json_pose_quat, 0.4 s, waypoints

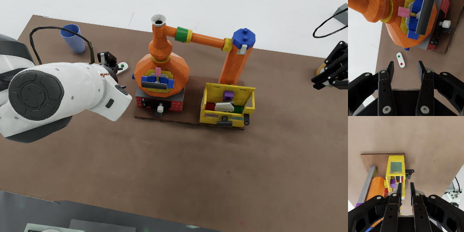R 538 -298 303, -8 41 -91, -100 -8 6, 17. L 491 223 247, 66 1 -75, -73 -26 -64, 48. Camera 140 4 763, 45 8 -89, 19 -98 1
{"right": {"position": [0.538, -0.298, 0.303], "rotation": [0.122, -0.713, 0.668, 0.173], "gripper": 0.017}, "left": {"position": [0.491, 0.223, 0.247], "rotation": [0.218, -0.745, 0.567, -0.275], "gripper": 0.048}}

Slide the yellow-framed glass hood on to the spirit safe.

{"right": {"position": [0.537, -0.298, 0.303]}, "left": {"position": [0.515, 0.356, 0.254], "rotation": [0.105, -0.884, 0.389, -0.238]}}
